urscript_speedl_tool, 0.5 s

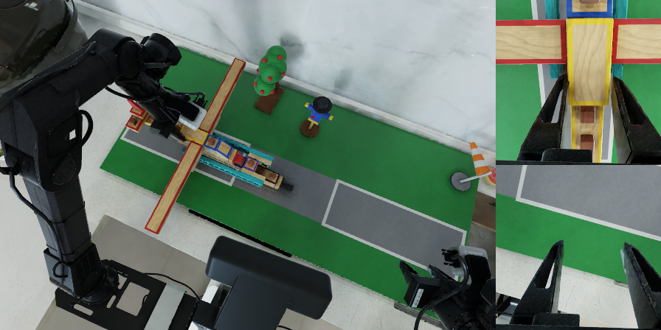R 328 538 -46, 8 85 52, 99 0 -15, 49. L -146 577 259, 33 93 -14, -42 1 -91, 31. Camera 740, 0 96 29, 100 0 0

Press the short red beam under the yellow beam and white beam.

speedl(in_tool([0.000, 0.000, 0.000, 0.00, 0.00, 0.00]), a=5) # right
rq_move(131) # right
speedl(in_tool([-0.011, 0.001, 0.015, -0.03, -0.02, -0.01]), a=5) # left
rq_move(255) # left
